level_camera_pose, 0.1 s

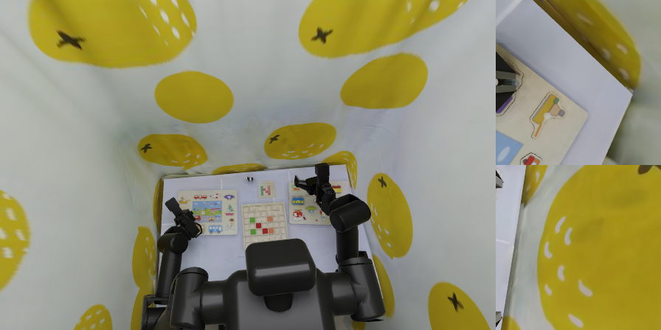R 242 1029 422, -21 58 79, 97 3 23, 107. L -344 1220 287, -36 82 45, 78 1 63, 7. Camera 1249, -2 91 41, 100 2 0
R561757355479558579597503523107 L414805322464582545578501563007

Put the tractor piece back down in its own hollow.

L414805322464582545578500563022
